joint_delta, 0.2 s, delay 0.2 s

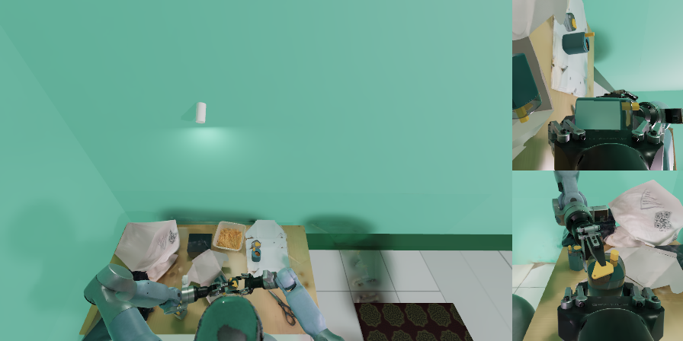R joints -50 62 1 93 6 -8 -60, 367 55 155, 3 90 -43, 100 -4 0, 56. L joints 159 44 -60 -92 -146 -1 52, 364 56 160, 26 -93 -25, -1 -26 97, 86. Camera -43 -38 1427, 70 -2 -72, -1 -100 2

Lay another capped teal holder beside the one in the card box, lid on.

R499501500496503507499530 L500500499500500500500460
